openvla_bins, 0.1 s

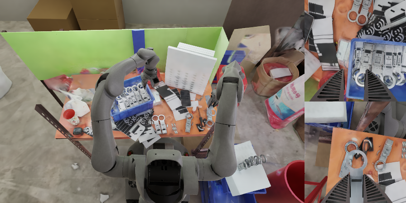R 421 30 1291, -15 55 82, -97 6 -22, 31. L -30 -115 1291, -7 38 92, -87 42 -24, 53. Camera 1246, 0 -54 -84

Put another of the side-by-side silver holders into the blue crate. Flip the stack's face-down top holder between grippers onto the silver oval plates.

125 124 127 135 119 121 0 136 130 124 121 136 117 114
